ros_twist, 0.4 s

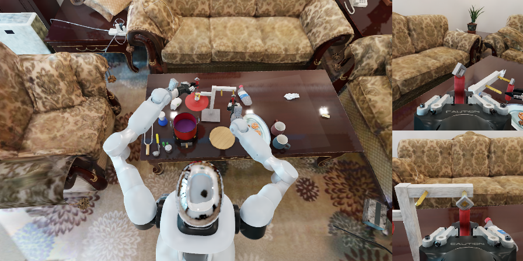R 791 -199 275, 94 3 -35, 3 -100 -1, 18. L 797 47 405, 68 -64 -37, -69 -73 0, 18. Camera -91 8 1405, 48 2 -87, 6 -100 1

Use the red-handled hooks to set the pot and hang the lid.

right_twist: {linear: {x: 0.023, y: -0.001, z: -0.001}, angular: {x: 0.00, y: 0.00, z: 0.00}}
right_gripper: {position: 0.000}
left_twist: {linear: {x: 0.025, y: 0.000, z: 0.000}, angular: {x: 0.00, y: 0.00, z: 0.00}}
left_gripper: {position: 0.000}
